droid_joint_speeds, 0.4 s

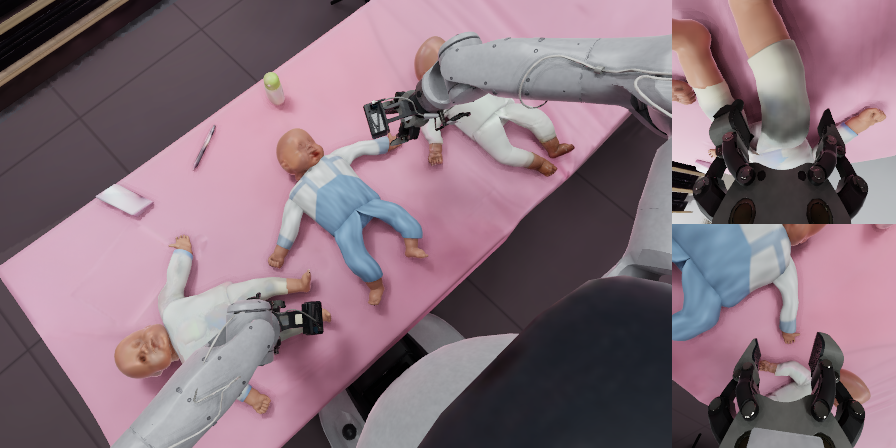R joints 36 -39 -62 -83 -19 -33 14, 498 -335 162, 28 31 -91, 92 -37 16, 71. L joints 10 -49 19 -107 52 -43 -53, 307 160 54, 1 0 -100, -85 53 -1, 94. Camera 239 29 924, 20 -15 -97, -62 -79 0

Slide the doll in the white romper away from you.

[0.00, 0.00, 0.00, 0.00, 0.00, 0.00, 0.00, 0.40, -0.06, -0.07, 0.16, 0.07, 0.05, 0.10, 0.13, 0.22]
